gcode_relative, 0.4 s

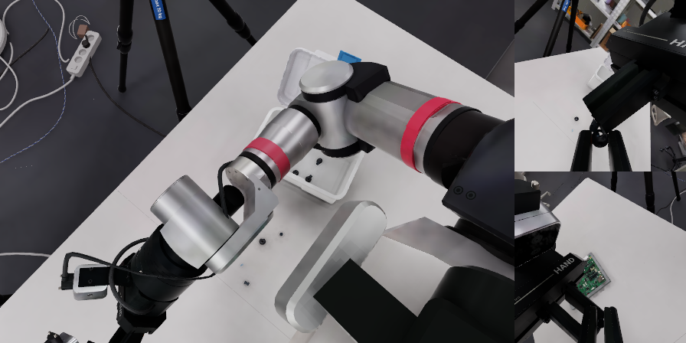R 300 169 297, 19 71 -68, 73 -56 -39, 6. L 276 183 272, 26 -92 -30, -69 -40 61, 14. Camera 151 19 940, 19 -24 -95, -78 -62 0

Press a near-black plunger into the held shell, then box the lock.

T1 G91 G1 X-4.3 Y-0.4 Z-1.7 A0.1 B0.1 C-0.1 S0.0
T2 G91 G1 X-0.5 Y0.5 Z-1.3 A0.1 B0.1 C-0.1 S0.0
